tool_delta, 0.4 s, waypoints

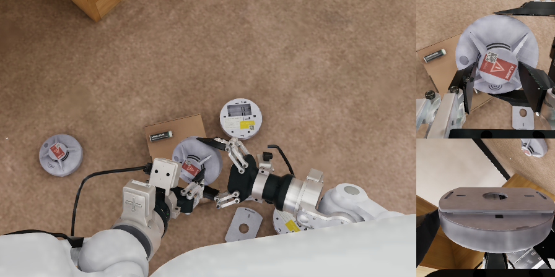R -29 977 261, -92 17 36, -14 70 -70, 97. L -32 958 241, 35 71 61, 93 -17 -34, 47. Camera 1192, 0 95 30, 100 0 0

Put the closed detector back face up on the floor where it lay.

R500500498500500500501 L501500500500502500455
